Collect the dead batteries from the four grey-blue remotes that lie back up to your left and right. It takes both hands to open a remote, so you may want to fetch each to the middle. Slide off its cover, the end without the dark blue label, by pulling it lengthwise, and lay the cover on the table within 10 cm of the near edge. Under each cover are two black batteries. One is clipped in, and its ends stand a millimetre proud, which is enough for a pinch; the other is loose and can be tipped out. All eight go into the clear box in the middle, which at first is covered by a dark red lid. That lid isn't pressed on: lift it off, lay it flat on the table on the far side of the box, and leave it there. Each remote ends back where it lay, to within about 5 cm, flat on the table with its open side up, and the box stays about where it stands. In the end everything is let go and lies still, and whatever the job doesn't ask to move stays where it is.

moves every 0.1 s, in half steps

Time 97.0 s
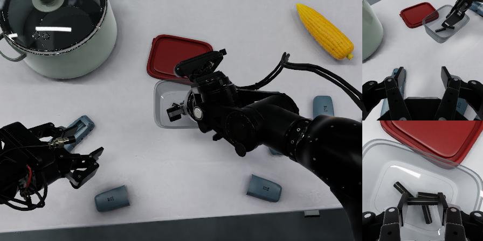C572 R505711330486593535407500464042e552613276 L454688303546570555577500436067e385610231

hold
hold
hold
R500500502502500500518
R500500502502500500518
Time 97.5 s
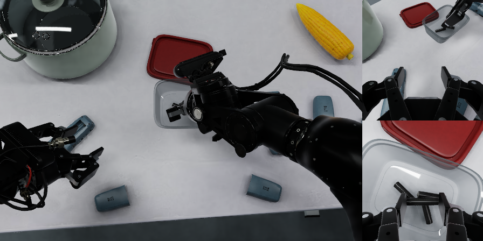C572 R504711330486593535407500464051e553613276 L454688303546570555577500436067e385610231

R504488499500500500514
R506478499
R514448500
R519426496
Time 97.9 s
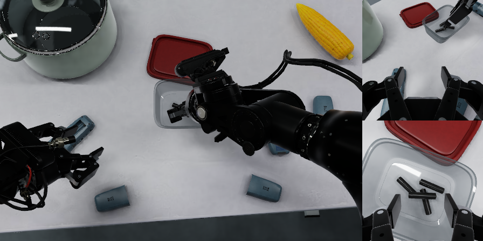C572 R506705328486593534407500463059e557608277 L454688303546570555577500436067e385610231

R533420496510500503500
R543428493515496506500
R561454484523494509500
R571476481529492512500
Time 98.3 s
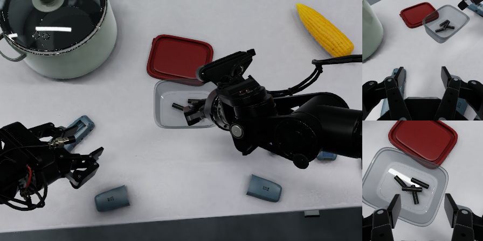C572 R514693325480586546409500459059e571597276 L454688303546570555577500436067e385610231

R575494469528492514500
R573500469528492514500e572488477
R549504476517496508500e534488486
R545500478519494508500
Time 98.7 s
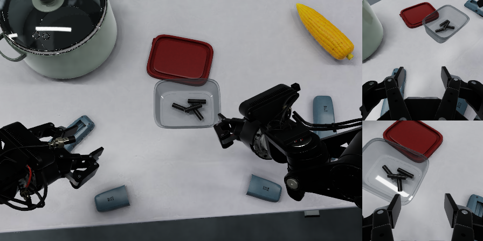C572 R526693320470575559411501454059e584596272 L454688303546570555577500436067e385610231

R553496477528490514500
R550508474515496510500
R549508476515498510500
R556502475525494511500
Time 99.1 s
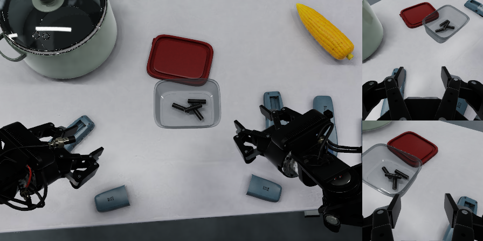C572 R535692316460560569415503448059e592599268 L454688303546570555577500436067e385610231

R552510474515498506500
R551512476509506505500e556538459
R560510473511510507500e563544446
R568520474505514505500
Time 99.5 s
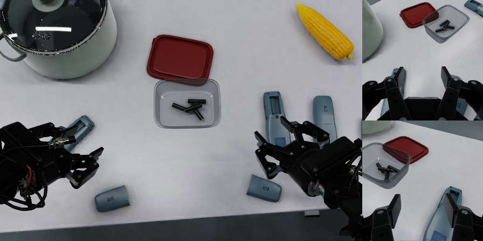C572 R545693311459552575413503451059e602606261 L454688303546570555577500436067e385610231

R560518473500520502500
R562516472498526502500
R552516470496522501500e538526452
R556518471496524501500e539526449
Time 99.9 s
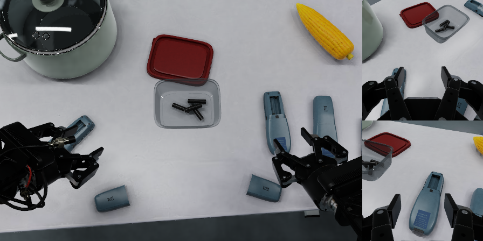C572 R555696307471551581407502464059e608611253 L454688303546570555577500436067e385610231

R571524465494532501500
R559522467492526499500
R568530458490528499500
R562528459492526501500
